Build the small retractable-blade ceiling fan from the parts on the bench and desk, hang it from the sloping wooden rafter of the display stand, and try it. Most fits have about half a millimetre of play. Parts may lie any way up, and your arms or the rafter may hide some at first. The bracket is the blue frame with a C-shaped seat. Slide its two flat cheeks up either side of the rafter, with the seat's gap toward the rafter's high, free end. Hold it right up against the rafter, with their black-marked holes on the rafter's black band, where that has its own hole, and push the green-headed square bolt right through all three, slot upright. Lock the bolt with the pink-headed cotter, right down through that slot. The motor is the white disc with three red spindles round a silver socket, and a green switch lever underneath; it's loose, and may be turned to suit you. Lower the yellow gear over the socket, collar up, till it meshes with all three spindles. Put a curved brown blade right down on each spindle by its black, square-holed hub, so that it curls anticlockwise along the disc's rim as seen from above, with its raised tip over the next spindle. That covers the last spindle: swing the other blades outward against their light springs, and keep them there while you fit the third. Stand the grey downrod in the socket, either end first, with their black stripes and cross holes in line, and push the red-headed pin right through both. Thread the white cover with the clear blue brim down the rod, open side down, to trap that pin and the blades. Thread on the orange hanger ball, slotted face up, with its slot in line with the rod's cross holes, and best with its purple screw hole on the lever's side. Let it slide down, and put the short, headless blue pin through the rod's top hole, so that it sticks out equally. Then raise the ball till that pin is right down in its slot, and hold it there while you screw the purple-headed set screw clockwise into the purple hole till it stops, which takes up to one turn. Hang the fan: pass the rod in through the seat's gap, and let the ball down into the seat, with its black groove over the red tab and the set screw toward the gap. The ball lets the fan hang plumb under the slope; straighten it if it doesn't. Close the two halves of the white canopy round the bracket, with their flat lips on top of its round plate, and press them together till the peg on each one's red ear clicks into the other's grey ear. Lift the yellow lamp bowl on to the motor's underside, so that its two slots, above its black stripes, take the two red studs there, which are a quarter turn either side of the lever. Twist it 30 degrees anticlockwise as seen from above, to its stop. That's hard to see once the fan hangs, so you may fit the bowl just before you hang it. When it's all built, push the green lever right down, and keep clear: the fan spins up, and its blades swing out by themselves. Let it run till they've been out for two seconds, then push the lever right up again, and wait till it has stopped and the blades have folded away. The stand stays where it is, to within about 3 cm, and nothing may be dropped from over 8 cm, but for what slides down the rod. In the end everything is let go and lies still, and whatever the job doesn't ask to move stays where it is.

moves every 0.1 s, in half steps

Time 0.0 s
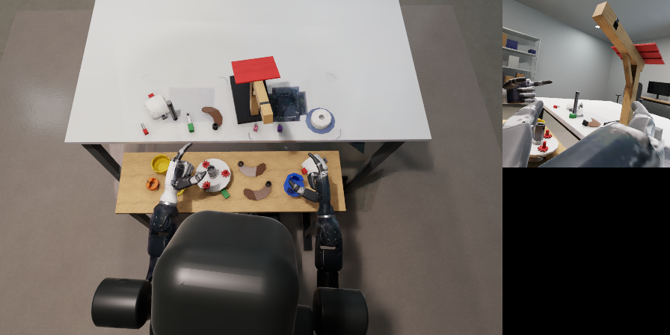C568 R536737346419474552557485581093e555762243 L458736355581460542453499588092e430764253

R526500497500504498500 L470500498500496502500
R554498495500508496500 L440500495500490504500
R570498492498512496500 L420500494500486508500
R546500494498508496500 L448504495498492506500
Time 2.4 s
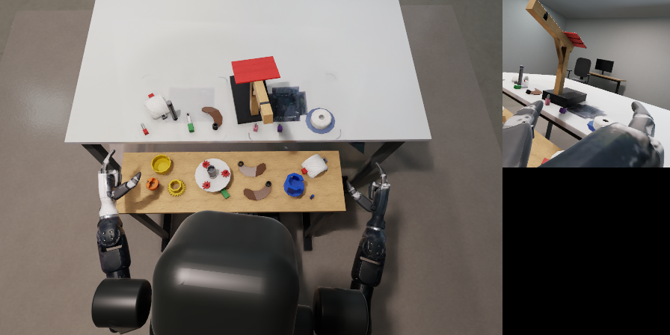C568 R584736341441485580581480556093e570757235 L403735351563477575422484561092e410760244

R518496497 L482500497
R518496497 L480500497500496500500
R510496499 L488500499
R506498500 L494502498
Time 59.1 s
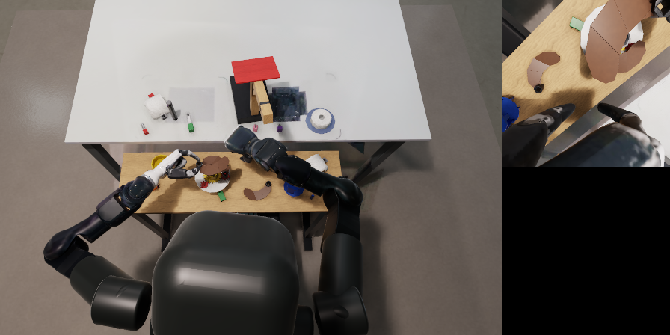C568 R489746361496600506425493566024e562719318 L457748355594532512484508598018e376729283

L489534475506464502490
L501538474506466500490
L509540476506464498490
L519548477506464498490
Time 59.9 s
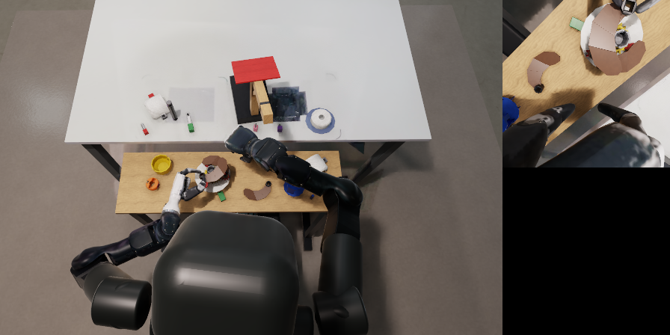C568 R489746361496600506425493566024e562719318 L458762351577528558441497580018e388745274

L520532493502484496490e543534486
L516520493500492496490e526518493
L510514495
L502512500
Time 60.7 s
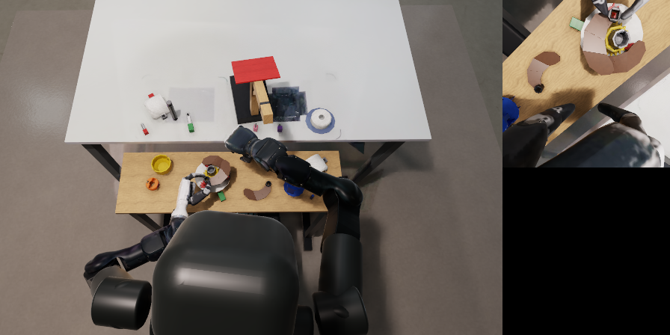C568 R489746361496600506425493566024e562719318 L461769350574526562436497577018e394750271

L502512496
L500506498
hold
hold
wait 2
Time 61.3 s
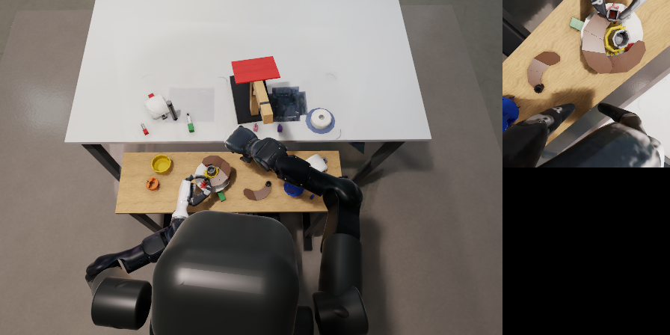C568 R489746361496600506425493566024e562719318 L461770350573526562436498577018e395751270

hold
hold
L498498500502504500490
L496498500502510500490
L492502500502512500490
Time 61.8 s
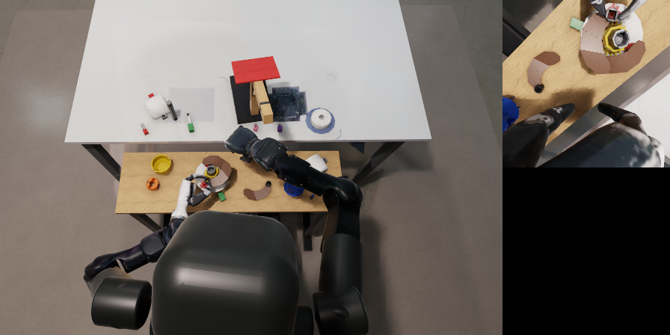C568 R489746361496600506425493566024e562719318 L461770350576525560439498579018e394750270

L488504501500512500490
L490504501500512500490
L490500503502514500490
L492502502502514500490
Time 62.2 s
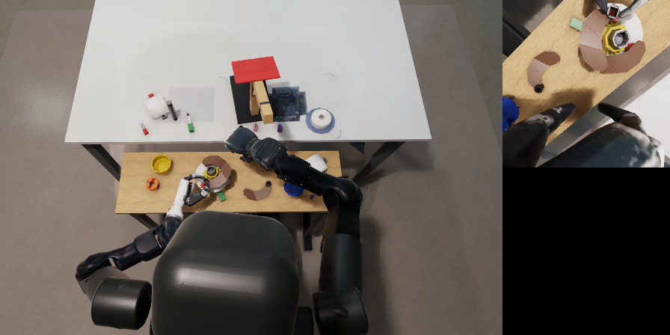C568 R489746361496600506425493566024e562719318 L460771349581523553446499584018e389747271

L490502503500512502490
L490502503500512502490e473474521
L490500503502514500490e473472523
L490498505502514500490
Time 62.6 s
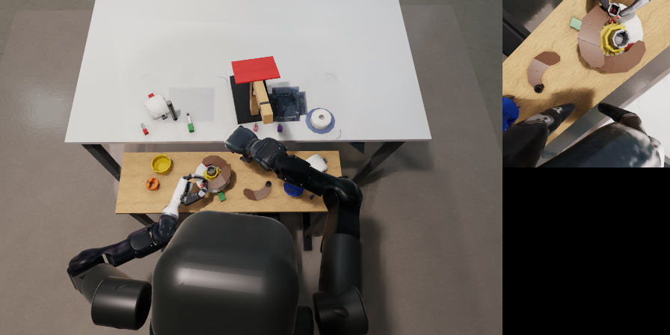C568 R489746361496600506425493566024e562719318 L459771349586523546453499588018e385743273

L488498505502512502490
L492500502500508502490
L496500502
hold
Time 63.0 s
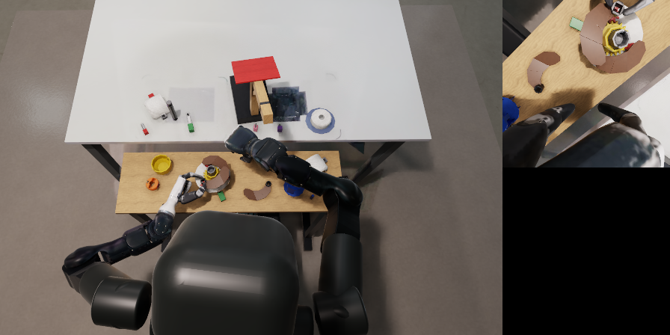C568 R489746361496600506425493566024e562719318 L458771349588523542457498590018e383741274

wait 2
L500502500500504498490
L498504500
L498506500500502500490
L504506498
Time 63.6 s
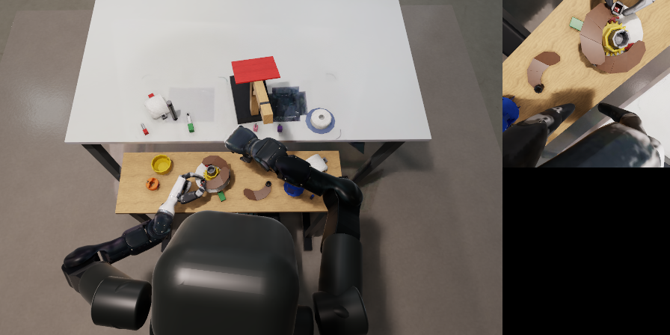C568 R489746361496600506425493566024e562719318 L458772349588523541458498591018e383741275

L504508498
L502508496
L504508496
L504508496
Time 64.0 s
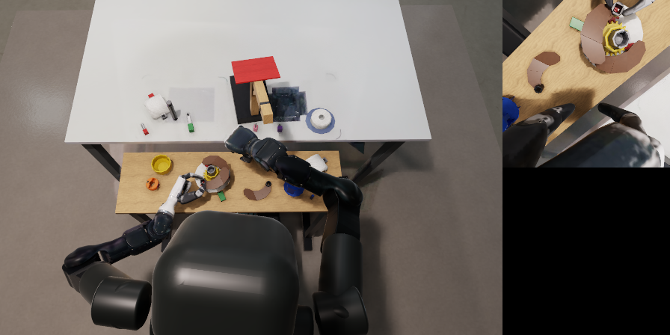C568 R489746361496600506425493566024e562718318 L458773350588523541458498591018e383741275

L504508498
L502510498
L502508498
L500506498
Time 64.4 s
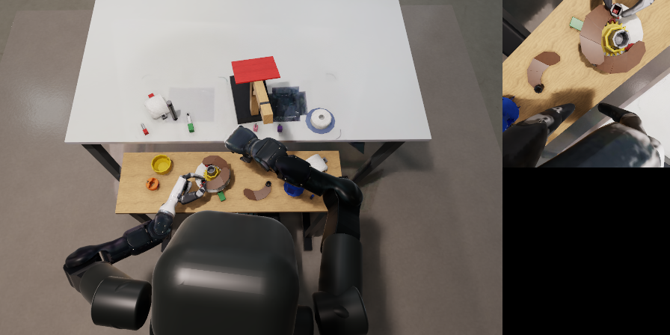C568 R489746361496600506425493566024e562718318 L458774350589522541459498591018e384742275

L502506498
L502506498
L500506498
L500506498
L500506496
L500504496
L500504498
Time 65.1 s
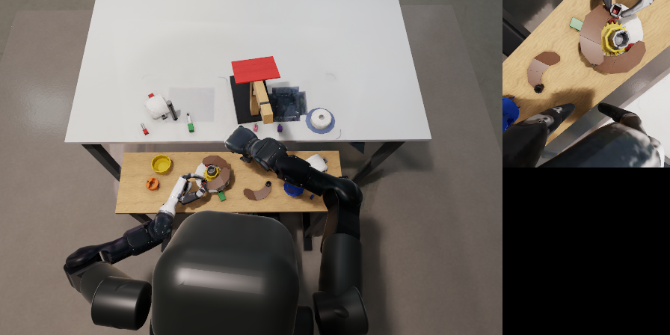C568 R489746361496600506425493566025e562718318 L458774350589522541459498591018e384742275

L500504498
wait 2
L502504498
L502508500
L500510500
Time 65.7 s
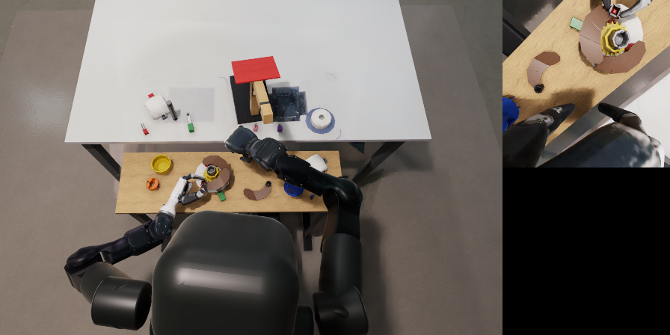C568 R489746361496600506425493566025e562718318 L458776350589523541459498591018e385742274

L502508500
L502510498
L502512498
L500510500
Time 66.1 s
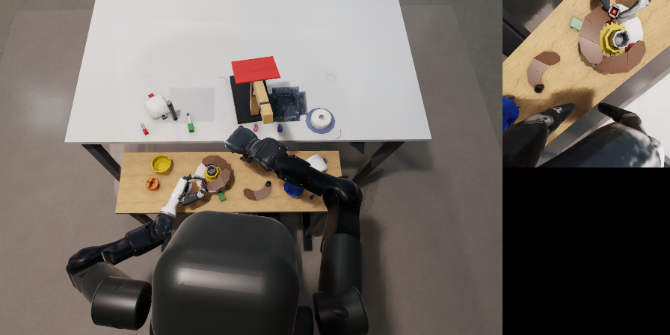C568 R489746361496600506425493566025e562718318 L458776349589521541459498591018e385743274

L500508500
L498508500
L498508500
L500508500
L498508500
L498506498
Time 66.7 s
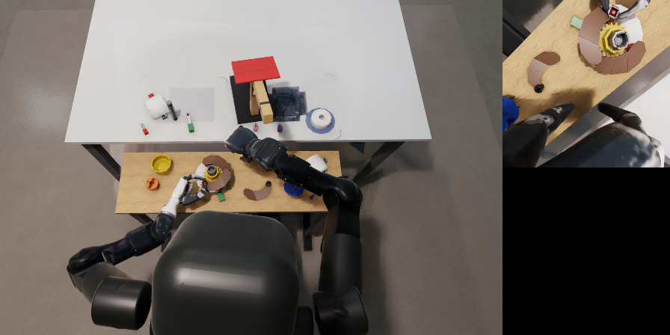C568 R489746361496600506425493566025e562718318 L459776350589521540459498591018e386743274

L498506500
L498506498
L500504498
hold
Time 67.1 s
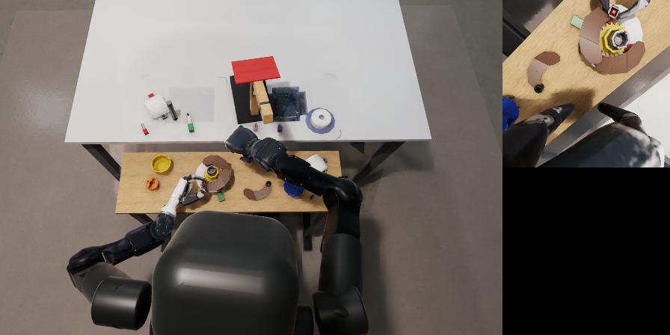C568 R489746361496600506425493566025e562718318 L458777350589522541459498591018e386743274

hold
L500500500498502500517
L500500500498502500517
L500500500500500500512
L500490504
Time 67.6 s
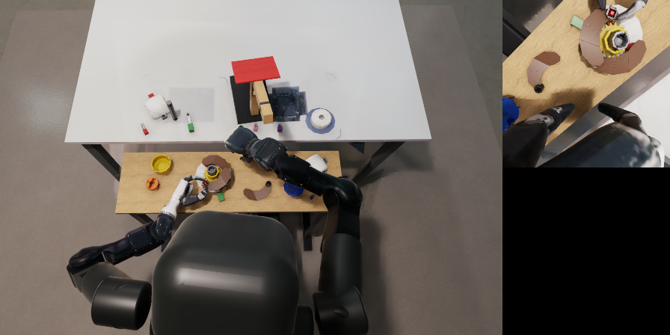C568 R489746361496600506425493566025e562718318 L459778349589523539460499592024e386743274

L500492504
L498492502
L500492502
L500494502
